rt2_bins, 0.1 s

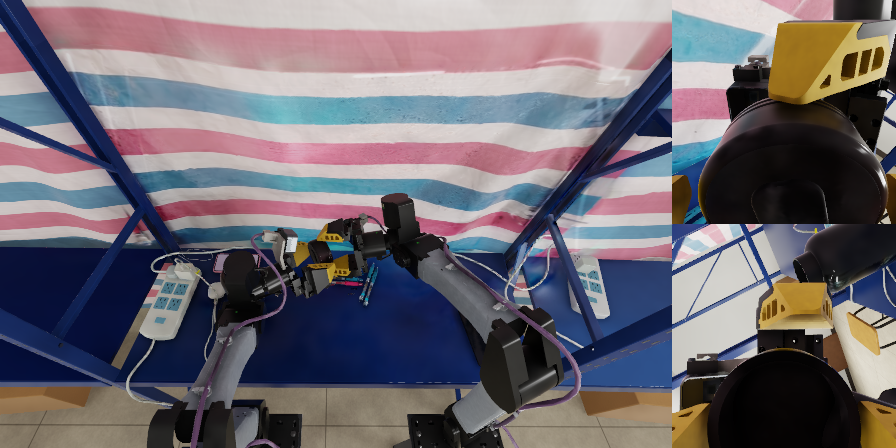R 318 76 287, -5 97 -22, -39 -22 -90, 68. L 309 89 277, 50 -87 -2, -77 -45 44, 93. Camera -71 71 876, 62 -2 -78, 0 -100 3

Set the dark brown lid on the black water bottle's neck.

0 128 128 128 128 128 128 99 128 128 128 128 128 129 0
